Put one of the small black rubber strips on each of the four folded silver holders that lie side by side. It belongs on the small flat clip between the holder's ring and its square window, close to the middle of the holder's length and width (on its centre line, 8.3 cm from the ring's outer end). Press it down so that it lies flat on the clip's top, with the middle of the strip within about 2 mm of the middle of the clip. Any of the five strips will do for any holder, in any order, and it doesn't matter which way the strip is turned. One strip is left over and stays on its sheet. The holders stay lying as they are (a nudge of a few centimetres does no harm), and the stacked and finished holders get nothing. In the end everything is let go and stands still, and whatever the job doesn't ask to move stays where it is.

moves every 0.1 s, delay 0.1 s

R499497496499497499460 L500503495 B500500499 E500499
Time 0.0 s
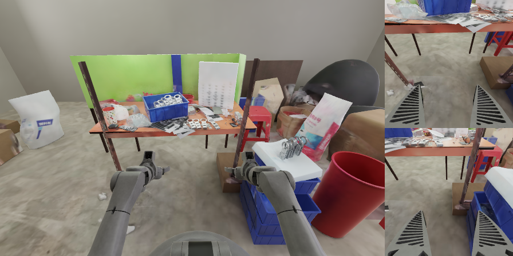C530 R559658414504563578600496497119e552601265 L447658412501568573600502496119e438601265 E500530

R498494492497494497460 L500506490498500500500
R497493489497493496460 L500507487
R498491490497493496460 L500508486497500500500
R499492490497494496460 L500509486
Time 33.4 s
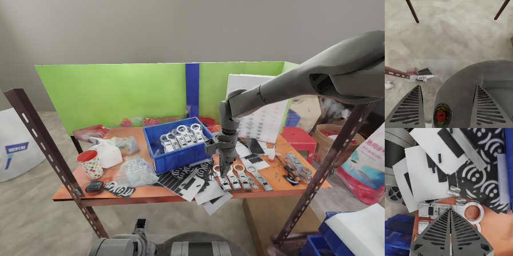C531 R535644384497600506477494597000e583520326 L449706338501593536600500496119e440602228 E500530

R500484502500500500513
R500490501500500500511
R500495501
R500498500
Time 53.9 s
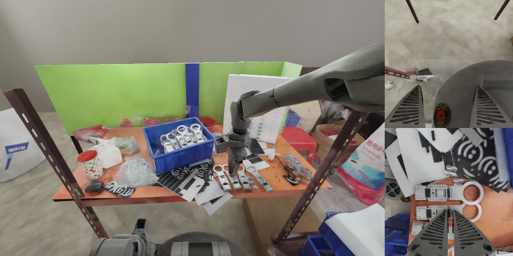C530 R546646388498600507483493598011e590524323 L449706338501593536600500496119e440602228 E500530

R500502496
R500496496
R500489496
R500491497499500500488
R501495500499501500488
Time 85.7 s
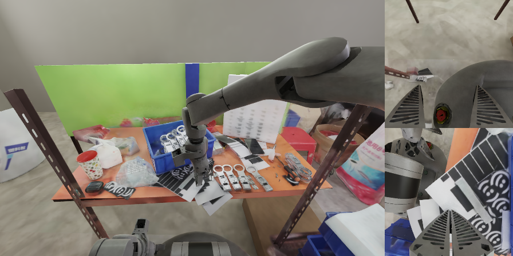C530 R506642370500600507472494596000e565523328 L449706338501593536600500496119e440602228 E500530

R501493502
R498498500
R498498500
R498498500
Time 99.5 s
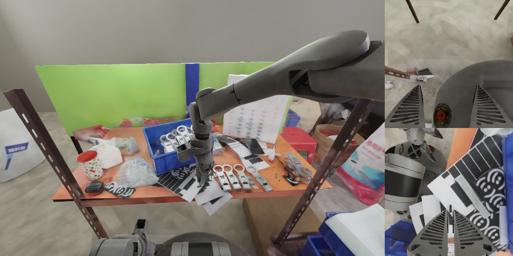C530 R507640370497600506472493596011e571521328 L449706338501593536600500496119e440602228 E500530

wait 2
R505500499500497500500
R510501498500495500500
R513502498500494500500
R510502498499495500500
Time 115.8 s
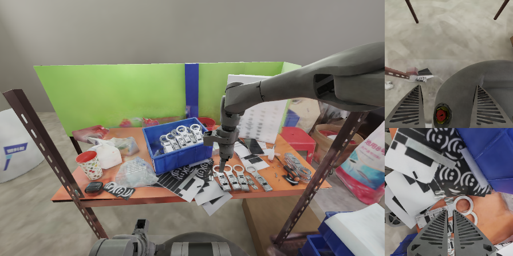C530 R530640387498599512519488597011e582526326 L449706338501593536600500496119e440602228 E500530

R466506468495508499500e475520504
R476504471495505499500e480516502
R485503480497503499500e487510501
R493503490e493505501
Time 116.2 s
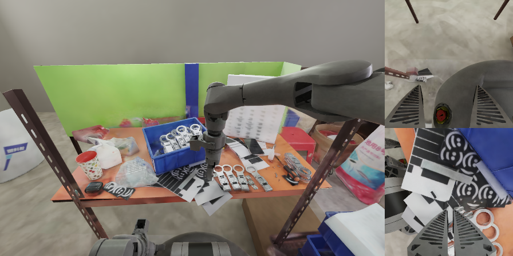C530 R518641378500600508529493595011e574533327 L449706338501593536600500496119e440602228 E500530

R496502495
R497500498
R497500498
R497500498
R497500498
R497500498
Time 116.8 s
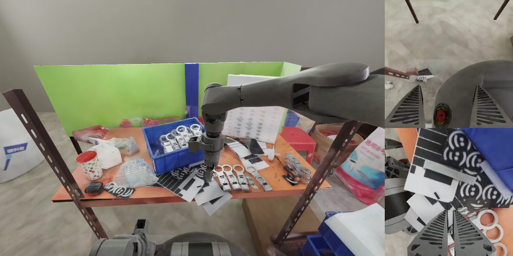C530 R517641376501600507530493595011e573534327 L449706338501593536600500496119e440602228 E500530

R498500499
hold
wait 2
R499504500499500498500
R499507501499500496500
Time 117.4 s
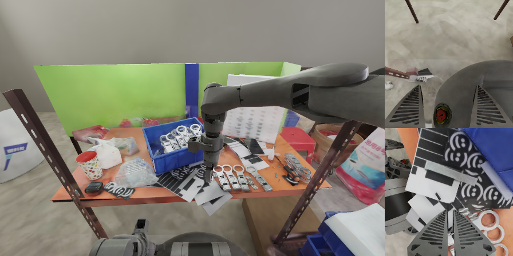C530 R516641376501600506530494595011e572534327 L449706338501593536600500496119e440602228 E500530

R501509502499500495500
R502506501499500496500e485493502
R502505501e490491502
R498501507
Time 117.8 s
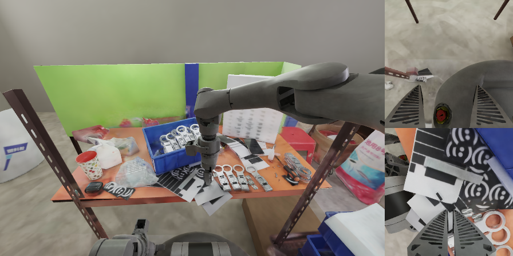C530 R517645374506600504530495595011e566534328 L449706338501593536600500496119e440602228 E500530

R499503505501500499500
R501504503
R502505501
R503505501e495492501
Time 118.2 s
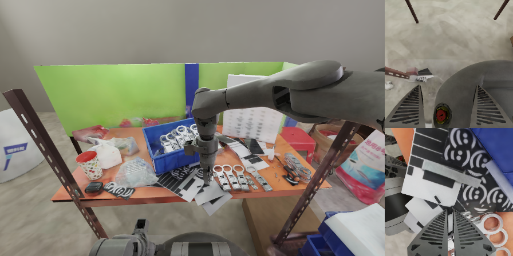C530 R516645376507600505530494595011e564532328 L449706338501593536600500496119e440602228 E500530

R503503502e496492501
R500498506
R501499505
R501499504
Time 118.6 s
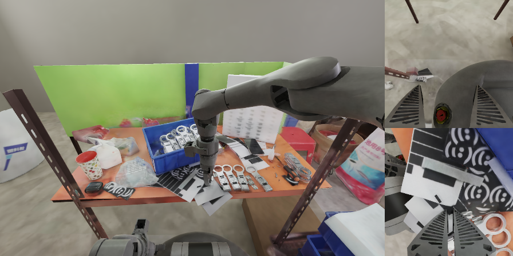C530 R516646375507600504530494595012e563531328 L449706338501593536600500496119e440602228 E500530

R501499504
R501500503
R501501502
hold
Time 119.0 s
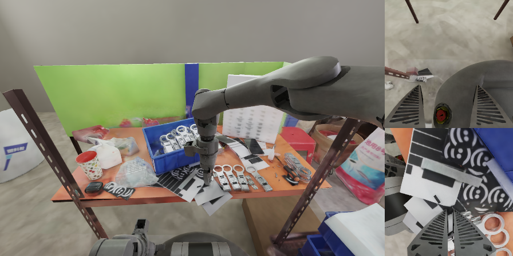C530 R516646376507600505530493595012e563531328 L449706338501593536600500496119e440602228 E500530

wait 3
R501502500
R501503500
R500503500
R500502500e495493501
R499502499e495492501
R499501499500499499488
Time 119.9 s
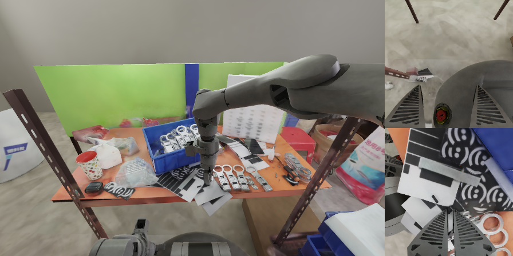C530 R517646377507600505530493595012e563530328 L449706338501593536600500496119e440602228 E500530

R499502498499499499488
R499500499
R499500498
R499501498
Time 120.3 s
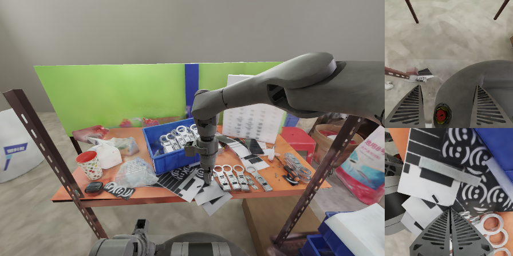C530 R517647376508600505529493595000e562529328 L449706338501593536600500496119e440602228 E500530

R499501498
R499499498
R499498498
R501498498
R503499497
R504500497
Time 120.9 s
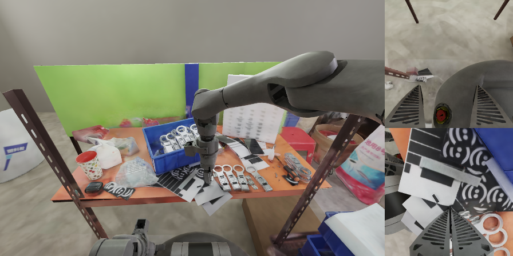C530 R517646376508600505529493595000e562528328 L449706338501593536600500496119e440602228 E500530

R503500497e504491501
R501495497e502487501
R498489500
R494484500501500505499
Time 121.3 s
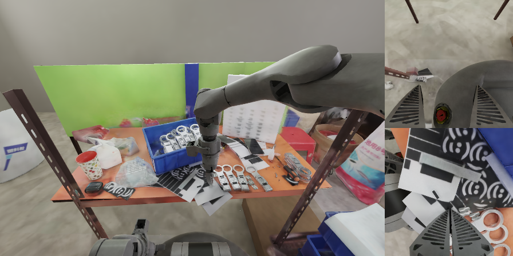C530 R519645376508600505529493595000e564525328 L449706338501593536600500496119e440602228 E500530

R493480499501500508499
R494485501501500506499
R496493501
R496498498
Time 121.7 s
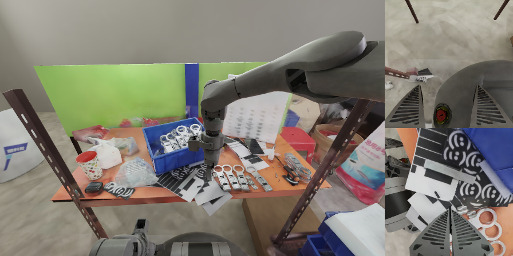C530 R518640376502600506530493595000e570521328 L449706338501593536600500496119e440602228 E500530

R495498498
R495498498
R495498499
R497499499
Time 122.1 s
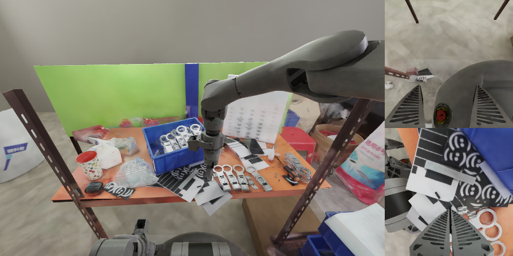C530 R517640376501600506530494595000e570521328 L449706338501593536600500496119e440602228 E500530

R498500499
hold
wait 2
R499505500499500498500
R499509500499500496499
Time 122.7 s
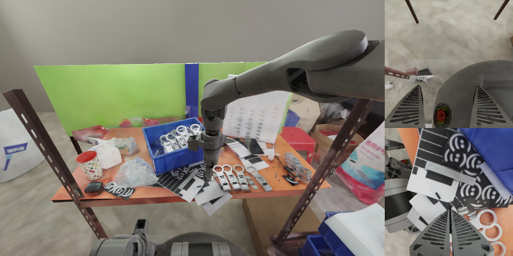C530 R516639376501600506530494595000e569521328 L449706338501593536600500496119e440602228 E500530

R503513500500500495499
R505512499499500495500
R506510501499500496500
R505507500500500497500
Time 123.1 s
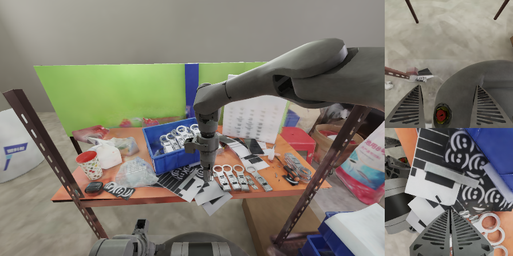C530 R515642376505600505529494595000e564524328 L449706338501593536600500496119e440602228 E500530

R506507500e494499500
R506508500e495498500
R502505504
R502504503
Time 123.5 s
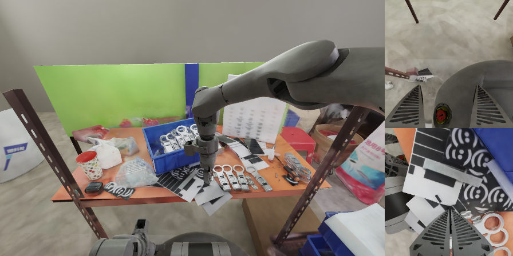C530 R516645375507600505529494595000e562524328 L449706338501593536600500496119e440602228 E500530

R504504502
R504504501
R504503501
R504503501
R504503501
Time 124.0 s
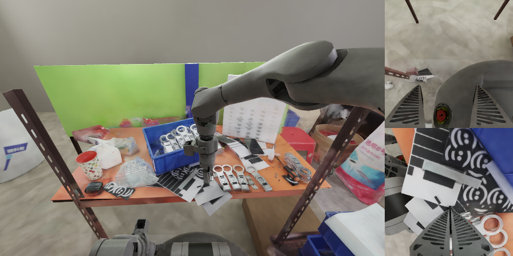C530 R516645376507600505529493595000e561524328 L449706338501593536600500496119e440602228 E500530

R503502501
R503502501
R503502501
R503502501
R503502501
R503502501
R503502501
R503502501
R503502501
R503502501
R503500501
R503497501
R503497501500501499514
R503497501500501499512
R503494500500500499509
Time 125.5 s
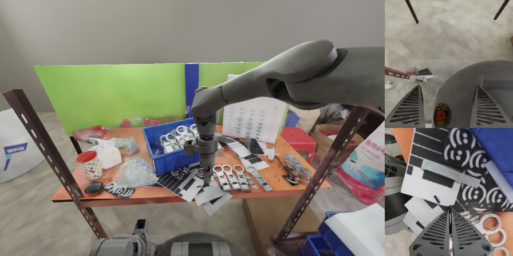C530 R516645376507600505529493595006e561523328 L449706338501593536600500496119e440602228 E500530

R502490499
R503491499500501504500
R503493499501501508500
R502495502501501506500e521488500
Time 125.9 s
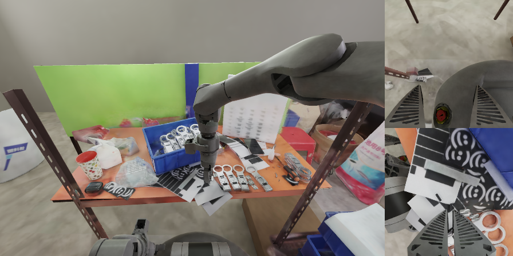C530 R516642375504600505529494595011e564521328 L449706338501593536600500496119e440602228 E500530

R501496501e506492500
R501497503
hold
hold
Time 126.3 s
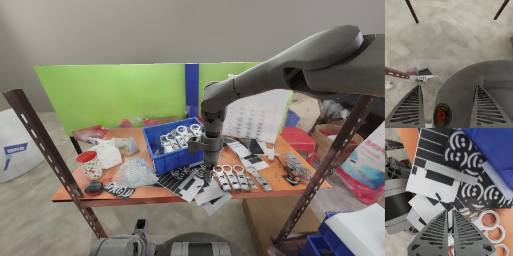C530 R517641376501600506530494595011e569519328 L449706338501593536600500496119e440602228 E500530

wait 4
R499504501501499501500
R498508501502498503500
R498509501501498503500
R498507500
R499506500500500501500
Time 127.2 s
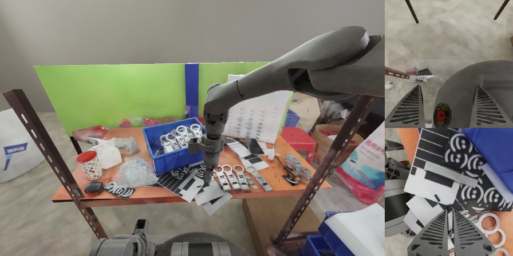C530 R516643376497600508528493596011e571519328 L449706338501593536600500496119e440602228 E500530

R500506500501500501500
R500507500
R498505499500500502500
R498504499
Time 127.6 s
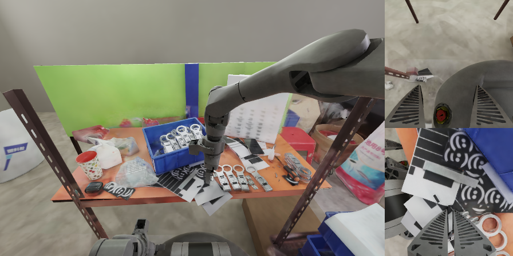C530 R516645377497600509528493596011e572520328 L449706338501593536600500496119e440602228 E500530

R500504500
R499503499
R500502500
hold
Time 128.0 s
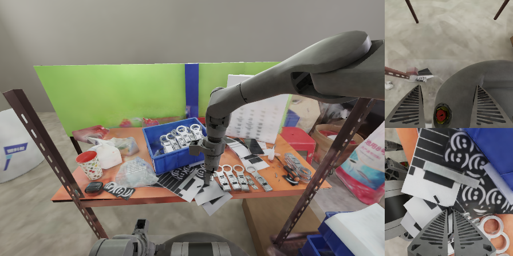C530 R516646376495600509528493596011e573521328 L449706338501593536600500496119e440602228 E500530

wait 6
R499501500
R499502500
hold
hold
R499501500
hold
R499501500500499500489
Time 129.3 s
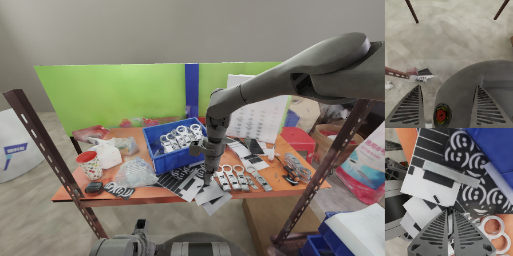C530 R516646376495600509529493596011e573521328 L449706338501593536600500496119e440602228 E500530

R499501500500499500489
hold
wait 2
R501496499
R501490500
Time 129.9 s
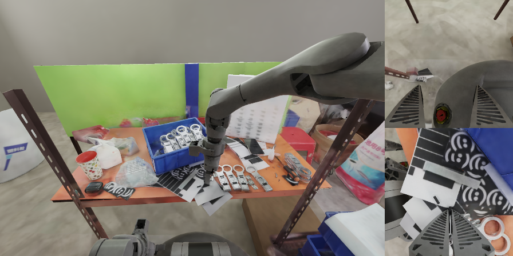C530 R515646376495600509528493596004e572521328 L449706338501593536600500496119e440602228 E500530

R502482501499501496496
R503478500498501493496
R499485500498500496496
R500494502
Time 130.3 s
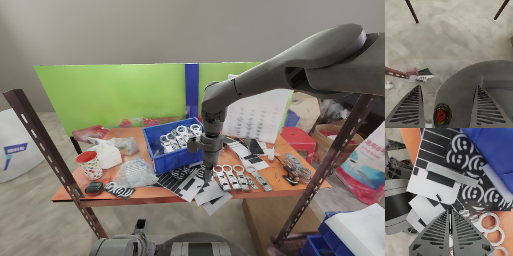C530 R515641376500600506528494596004e569518328 L449706338501593536600500496119e440602228 E500530

R503499502
R503500502
R503500502
R503500501
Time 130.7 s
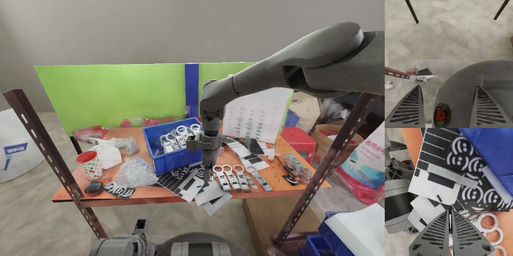C530 R515640376500600506528494596004e568518328 L449706338501593536600500496119e440602228 E500530

R502499501
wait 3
R501500502e502500500
R502500506501499502496e506502500
R503500513502497504496e514503500
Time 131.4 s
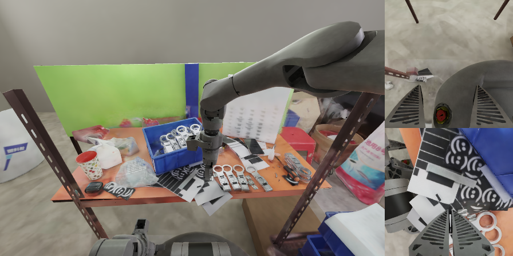C530 R516639377500600507527494596004e569518328 L449706338501593536600500496119e440602228 E500530

R503499518502495506496e519506499
R505498520502494507496e524508498
R511498521502493508496e529509496
R518497520502491508496e533510494
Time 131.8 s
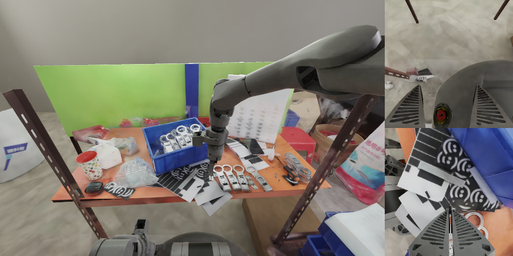C530 R520638385493599510520491598004e576520327 L449706338501593536600500496119e440602228 E500530

R525497518502490506496e535512492
R532498514502489505496e536513489
R540500508501488503496e537513486
R547501503501488501496e537513484
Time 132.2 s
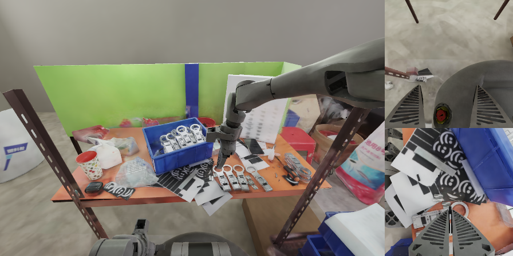C530 R535637392485598512502488599004e592524323 L449706338501593536600500496119e440602228 E500530

R553503498500488499496e535513482
R558504493499489497496e533512481
R560504489499490496496e530511481
R558505486498490495496e527510481
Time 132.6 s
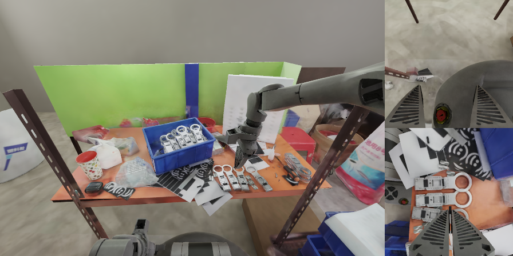C530 R555638391488599510487488598004e603528317 L449706338501593536600500496119e440602228 E500530

R554505485498492494496e522509483
R546504487498494495496e517507485
R534502489498495496496e513505489
R520501493499497498496e507503493
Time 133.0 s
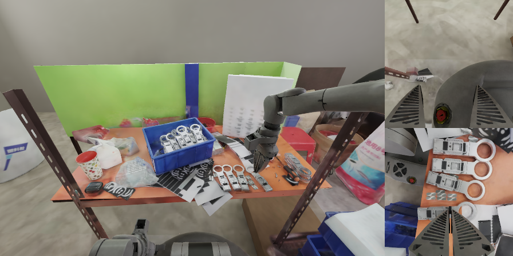C530 R577639385496600506475493597004e611531310 L449706338501593536600500496119e440602228 E500530

R506501497e503502497
hold
R498500500
R498500501
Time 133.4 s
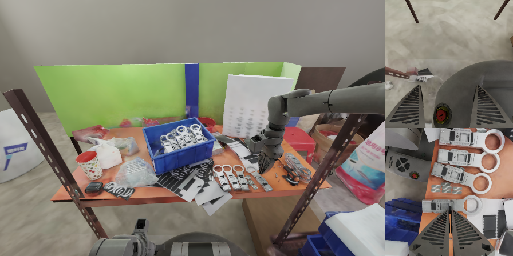C530 R581640384498600506474494596004e613531309 L449706338501593536600500496119e440602228 E500530

R498500501
hold
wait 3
R500504501
R499508502500499500496
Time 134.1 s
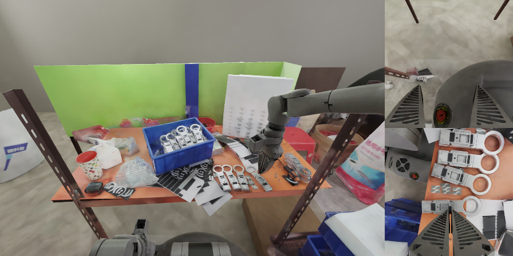C530 R580640384497600506474494596004e613532309 L449706338501593536600500496119e440602228 E500530

R498507502
R498506502
R499506502e496494505
R499506501e496492505
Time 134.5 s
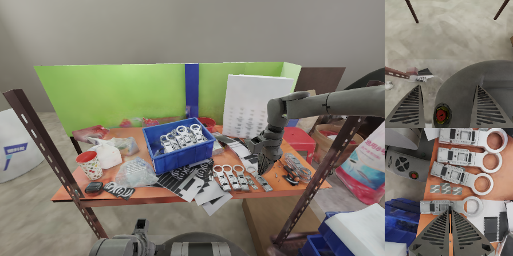C530 R580643384497600505473494596004e612532309 L449706338501593536600500496119e440602228 E500530

R498502503
R498503503
R499505500
R499506499
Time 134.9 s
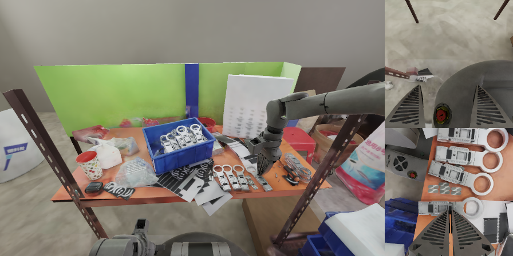C530 R580644385497600506473493596004e611531310 L449706338501593536600500496119e440602228 E500530

R499506498
R499504498e497495503
R500503498e497494503
hold
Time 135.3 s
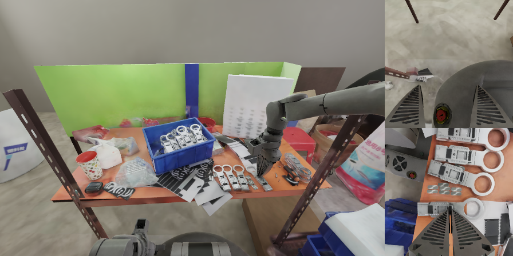C530 R580645385497600506473493596004e611530310 L449706338501593536600500496119e440602228 E500530

R499502499
R499502499
R499502499
R500502499
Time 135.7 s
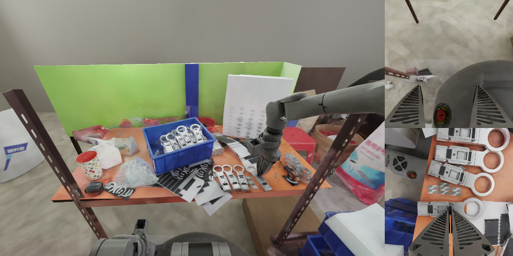C530 R580645385497600506473493596004e611530311 L449706338501593536600500496119e440602228 E500530

hold
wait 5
R501501499499499500514
R501501499499499500509
R500501499500500500506
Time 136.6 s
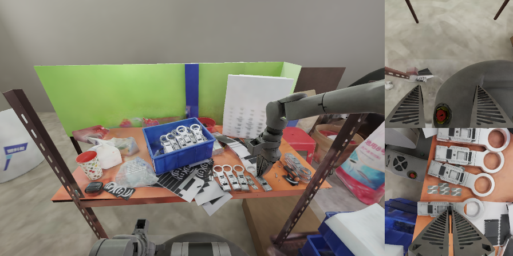C530 R580645385497600506472493596009e611530311 L449706338501593536600500496119e440602228 E500530

R500502498
R501502498
R502502498
R502496499
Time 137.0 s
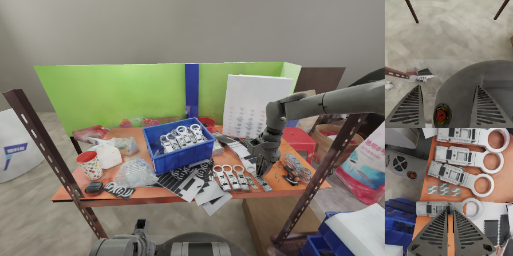C530 R580645385496600506472493596012e611529311 L449706338501593536600500496119e440602228 E500530

R501489499
R501490500500500499488
R502495501500501499488
R503499501
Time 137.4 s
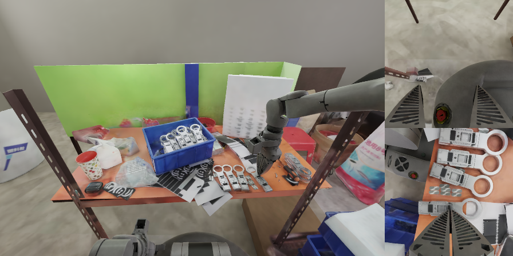C530 R579642384497600506472494596000e611528310 L449706338501593536600500496119e440602228 E500530

R502499501
hold
hold
R499502500
